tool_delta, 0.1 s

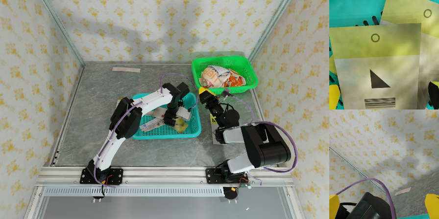R 192 631 466, -47 -26 84, 43 76 48, 93. L 60 829 422, 15 99 -6, -35 0 -94, 89. Camera 855, 0 87 50, 100 0 0

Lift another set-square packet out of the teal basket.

R500500500500500500501 L500497497502500499499
